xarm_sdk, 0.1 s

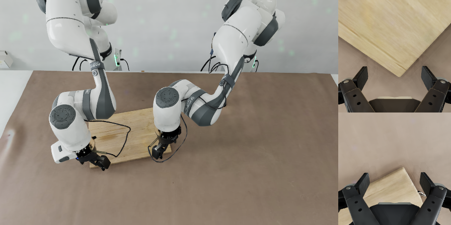R 691 -313 25, 0 0 -100, -29 -96 0, 87. L 619 -29 22, 0 0 -100, -78 63 0, 87. Camera 1048 -27 883, -58 1 -81, 0 100 1
right.set_servo_cartesian([691.4, -312.6, 24.8, 179.8, 0.0, -16.9])
right.set_gripper_position(849)
left.set_servo_cartesian([618.9, -28.9, 21.8, 179.9, 0.1, -128.9])
left.set_gripper_position(849)

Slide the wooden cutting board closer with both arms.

right.set_servo_cartesian([691.3, -313.0, 24.3, 179.9, 0.1, -16.8])
right.set_gripper_position(847)
left.set_gripper_position(850)
